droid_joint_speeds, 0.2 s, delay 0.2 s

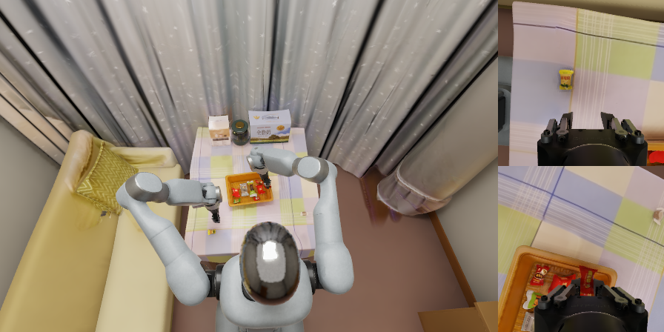R joints 35 89 -109 63 -136 23 62, 547 -79 110, -5 -18 -98, -94 -33 11, 20. L joints -49 -56 126 -109 109 -31 -19, 382 202 85, -1 -3 -100, 100 10 -2, 46. Camera -125 44 1415, 53 -2 -85, -5 -100 -1

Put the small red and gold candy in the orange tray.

[-0.43, -0.02, 0.17, -0.26, -0.38, 0.03, -0.02, 0.99, -0.05, -0.16, 0.25, -0.11, -0.19, 0.15, 0.28, 0.54]
